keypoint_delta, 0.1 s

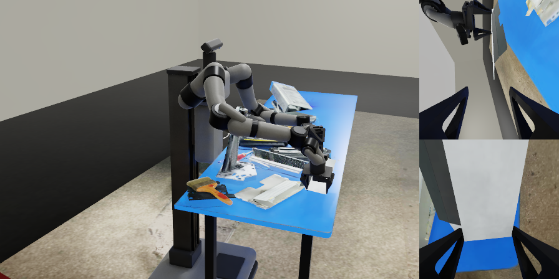R 412 749 1497, 12 97 20, 91 -3 -41, 71. L 484 676 1758, 13 24 -96, 4 97 24, 63. Base. Camera 830, 0 34 94, 100 0 0

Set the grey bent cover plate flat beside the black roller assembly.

R501499506540499486467500519 L498501494500496500501505502 B500500500
